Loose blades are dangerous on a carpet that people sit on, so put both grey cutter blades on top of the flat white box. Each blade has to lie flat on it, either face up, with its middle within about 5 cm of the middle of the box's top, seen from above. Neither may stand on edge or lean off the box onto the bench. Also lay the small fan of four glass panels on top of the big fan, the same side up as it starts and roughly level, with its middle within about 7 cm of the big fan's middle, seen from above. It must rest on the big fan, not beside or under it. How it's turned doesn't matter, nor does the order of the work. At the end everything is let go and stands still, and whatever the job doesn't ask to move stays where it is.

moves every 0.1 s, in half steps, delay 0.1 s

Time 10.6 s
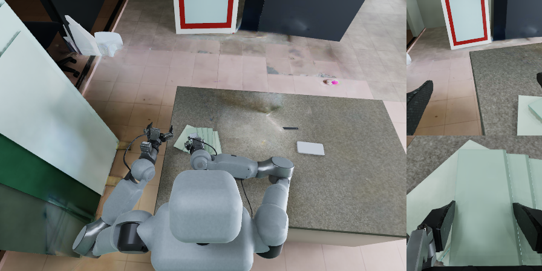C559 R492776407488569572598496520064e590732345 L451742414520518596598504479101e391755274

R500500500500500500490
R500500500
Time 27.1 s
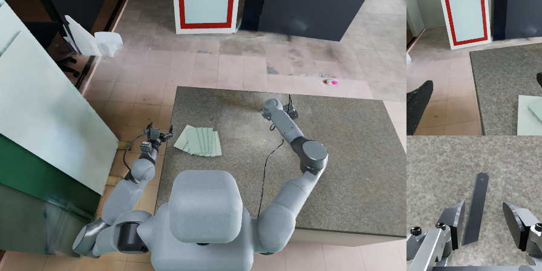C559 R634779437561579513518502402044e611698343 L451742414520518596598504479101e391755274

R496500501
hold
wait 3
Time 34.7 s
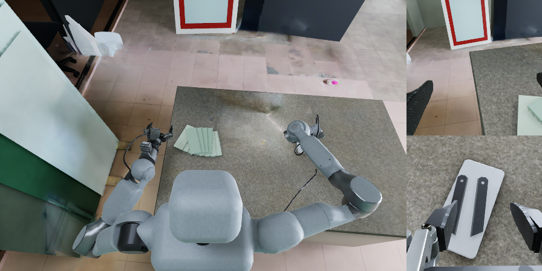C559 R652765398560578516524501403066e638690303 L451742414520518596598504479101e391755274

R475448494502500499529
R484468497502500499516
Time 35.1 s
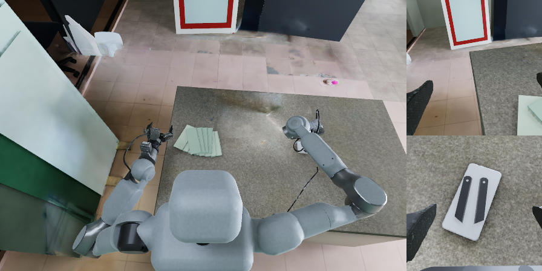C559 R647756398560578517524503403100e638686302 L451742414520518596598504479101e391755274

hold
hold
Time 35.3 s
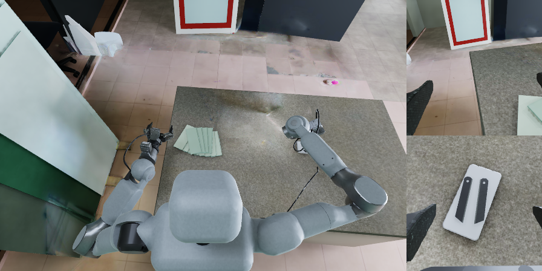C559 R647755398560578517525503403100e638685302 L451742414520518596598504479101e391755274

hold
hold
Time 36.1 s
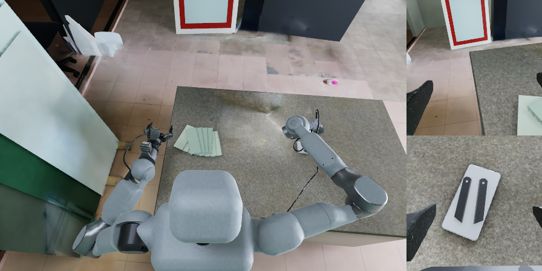C559 R647755397560578517524502403100e638685302 L451742414520518596598504479101e391755274

hold
hold
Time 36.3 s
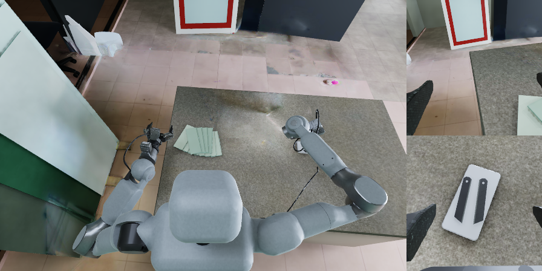C559 R647755397560578517524502403100e638685302 L451742414520518596598504479101e391755274

hold
hold
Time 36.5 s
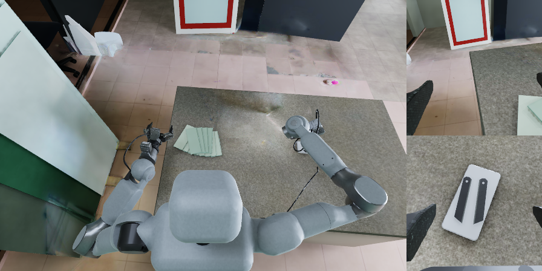C559 R647755397560578517524502403100e638685302 L451742414520518596598504479101e391755274

done
